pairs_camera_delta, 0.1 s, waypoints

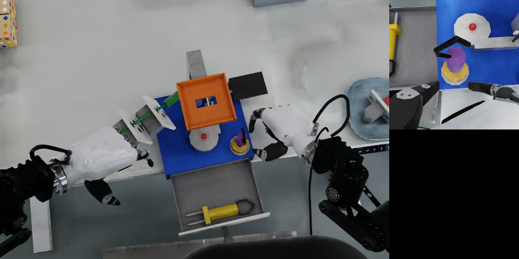R 119 22 1144, -63 32 71, -16 -95 28, 35, tips -15 117 192, -16 178 201, -26 128 150, -48 134 144, -69 139 137. L -108 94 1012, 51 59 63, 65 -74 16, 82, tips 57 105 193, 57 206 200, 60 136 146, 80 139 136, 101 145 128. Camera 1181, 0 -29 -96

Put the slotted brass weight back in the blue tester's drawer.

R: position x=+0 y=+0 z=-1 rotation rx=+0.1 ry=+0.1 rz=+0.2 grip=+4 thumb thumb_x=+0 thumb_y=+1 thumb_z=+0 index index_x=+0 index_y=-1 index_z=+0 | L: position x=-24 y=-11 z=-4 rotation rx=-0.9 ry=-0.7 rz=-3.9 grip=+4 thumb thumb_x=+0 thumb_y=+1 thumb_z=+0 index index_x=+0 index_y=-1 index_z=+0
